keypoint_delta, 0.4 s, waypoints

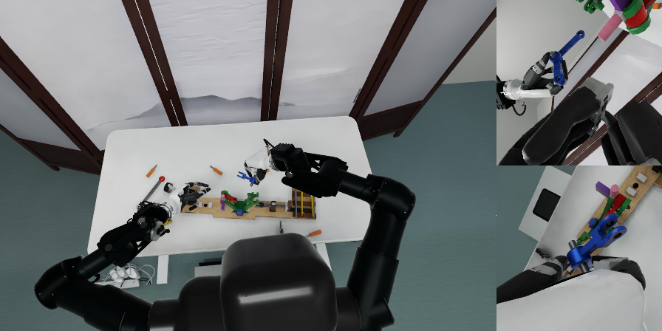R 16 900 421, -20 91 -36, -55 20 81, 26, tips -18 139 186, -14 181 189, -25 143 149, -46 148 144, -68 151 138. L -138 912 401, 87 -5 49, -35 63 69, 22, tips 44 120 189, 45 182 194, 49 130 149, 69 135 140, 89 138 130. Camera 1143, 0 88 47, 100 0 0

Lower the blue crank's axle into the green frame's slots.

R501502500486505520515494477t500500500i500500500m500500500 L545498487486499518489482518t500500500i500500500
